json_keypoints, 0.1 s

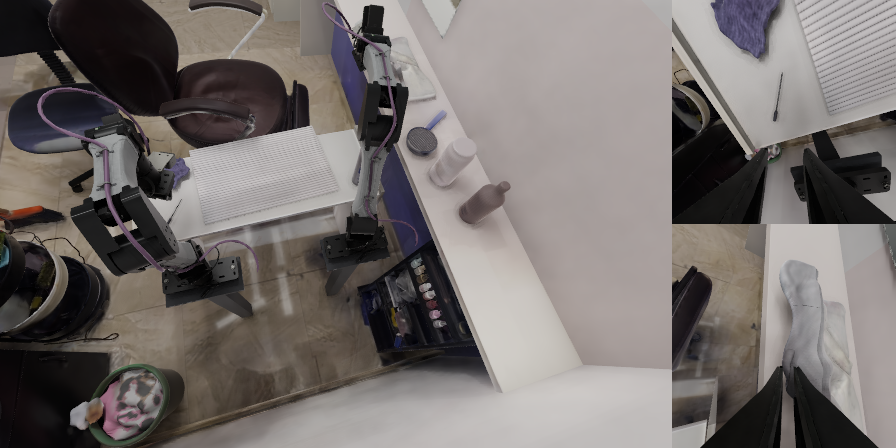R 571 -414 223, 65 -40 -64, 0 -85 53, 9. L 211 284 135, 3 3 -100, -33 -94 -4, 30. Camera -255 7 888, 35 -20 -91, -25 -96 12
{"right": {"points": [492.4, -365.1, 300.1, 570.5, -401.3, 215.2, 570.5, -425.7, 230.6]}, "left": {"points": [207.2, 280.9, 255.3, 202.5, 260.6, 134.5, 218.9, 308.1, 136.3]}}

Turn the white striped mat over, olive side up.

{"right": {"points": [489.6, -366.8, 268.0, 562.4, -388.8, 174.6, 563.3, -407.4, 181.9]}, "left": {"points": [204.2, 252.6, 268.8, 208.5, 236.2, 146.8, 210.4, 291.7, 152.1]}}
